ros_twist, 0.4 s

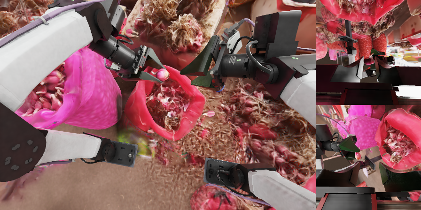R 265 -26 480, 24 82 -51, -1 -53 -85, 64. L 257 68 480, -5 -65 -76, 98 -17 9, 37. Camera 59 4 871, 26 13 -96, 17 -98 -8

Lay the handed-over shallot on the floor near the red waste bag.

right_twist: {linear: {x: 0.010, y: 0.062, z: -0.024}, angular: {x: 0.06, y: -0.02, z: 0.01}}
right_gripper: {position: 0.064}
left_twist: {linear: {x: 0.000, y: -0.020, z: -0.027}, angular: {x: -0.16, y: -0.01, z: -0.05}}
left_gripper: {position: 0.027}
